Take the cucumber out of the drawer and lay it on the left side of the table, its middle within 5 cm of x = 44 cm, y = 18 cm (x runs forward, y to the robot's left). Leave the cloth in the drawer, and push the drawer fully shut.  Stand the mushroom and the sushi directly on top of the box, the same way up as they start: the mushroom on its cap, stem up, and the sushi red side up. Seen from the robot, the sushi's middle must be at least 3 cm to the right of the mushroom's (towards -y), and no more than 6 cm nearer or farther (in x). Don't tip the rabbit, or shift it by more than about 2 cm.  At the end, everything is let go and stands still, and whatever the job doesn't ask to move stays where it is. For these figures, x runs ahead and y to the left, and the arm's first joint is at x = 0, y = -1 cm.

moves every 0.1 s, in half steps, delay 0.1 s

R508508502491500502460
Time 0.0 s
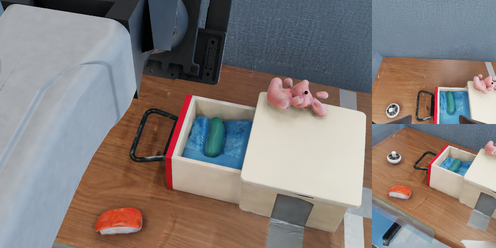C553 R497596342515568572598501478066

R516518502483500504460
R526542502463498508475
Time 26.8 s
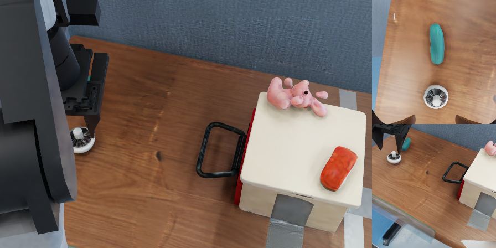C553 R458642350500597523600501494062

R509568496492500498500
R509564490492498498500
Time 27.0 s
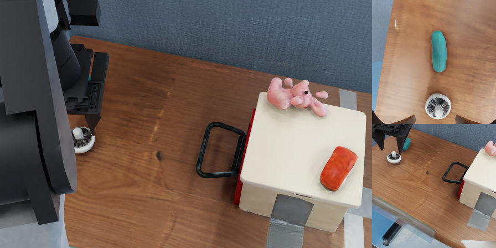C553 R458646352500597523600501494062

R507558487494498499500
R508540483494498499500
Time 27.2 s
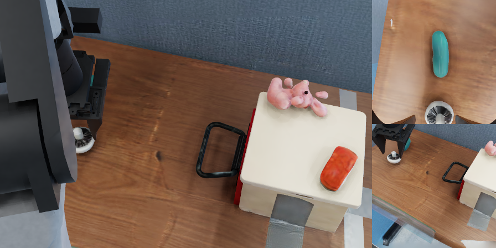C553 R458649353500597523600501494062

R507528479494498499500
R509522479494498499500
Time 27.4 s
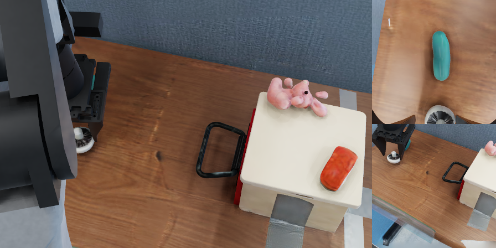C553 R458650353500597523600501494062

R509520479494500499500
R509520479494500499500
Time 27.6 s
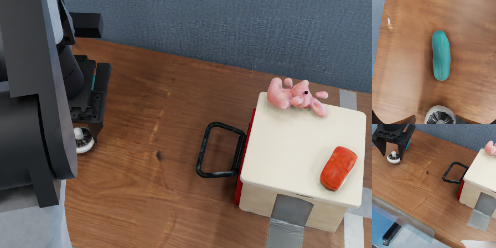C553 R458650353500597523600501494062

R509520479494500499500
R508514483494498499468
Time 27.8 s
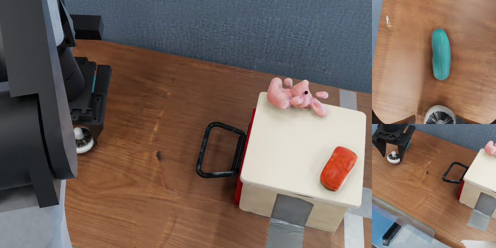C553 R458652351501598522600501494062

R504506493496498499468
R503502497498498500483
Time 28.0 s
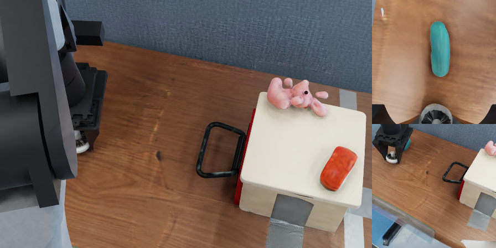C553 R458652350501598521600500494043

R503502497498500500488
R502502499498500500488
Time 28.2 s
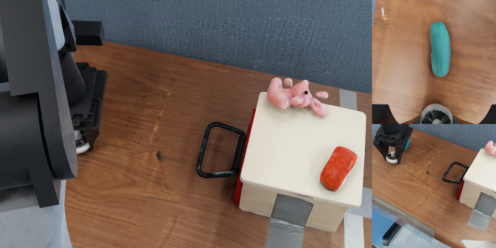C553 R458652350501598521600500494043

R502502499498500500488
R500464508504500501490
R498424518510500502490
R506390520512502503490
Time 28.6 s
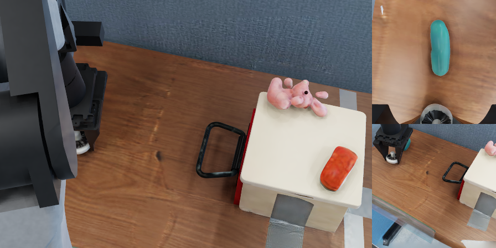C553 R459652347502599515600499495043

R508360535518502504490
R529344533521506505490
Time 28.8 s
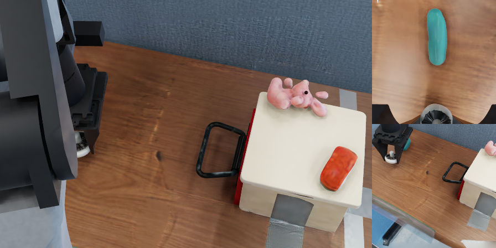C553 R460645346503599513600498494043

R547344529521506505490
R557370521519508505490
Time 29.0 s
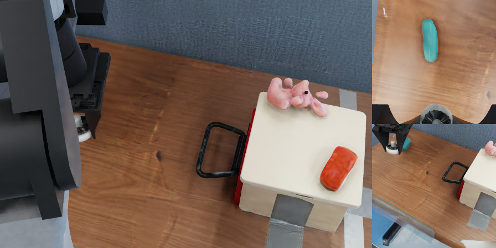C553 R466633347503599514600498491043

R558394517518506504490
R542422514516504504490
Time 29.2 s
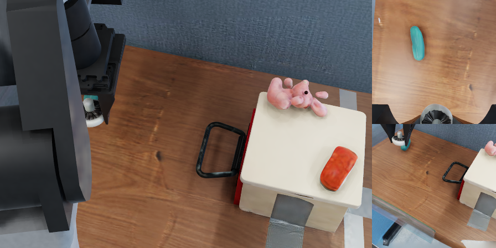C553 R470629347504599514599498488043

R530438513514500503490
R513446515516498504490
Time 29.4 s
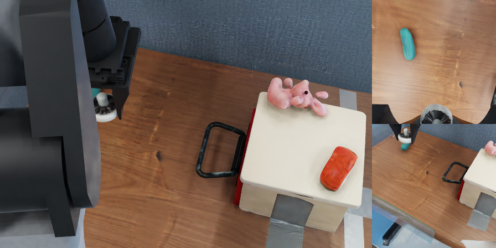C553 R473628347504599513599497487043

R502450519516498504490
R495452519518498504490
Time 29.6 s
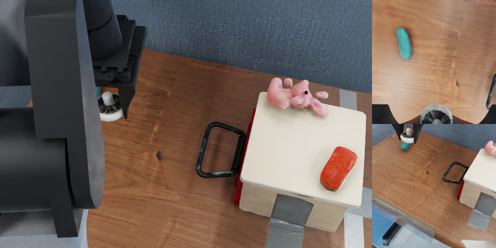C553 R474627347504599513599497488043

R494452519518500504490
R494454517517500506490
